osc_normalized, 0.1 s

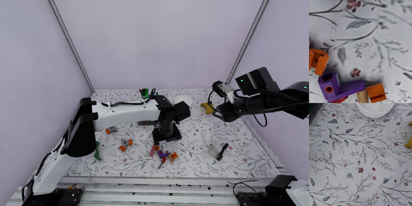R 277 -261 228, 56 25 -79, 47 -88 5, 41. L 217 -44 82, 3 -10 -99, 22 -97 11, 75. Camera -74 2 598, 74 3 -67, 2 -100 -2

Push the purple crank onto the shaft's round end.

[0.000, 0.000, 0.000, 0.000, 0.000, 0.000, 0.12, -0.008, 0.017, -0.007, 0.005, 0.074, 0.031, -0.60]
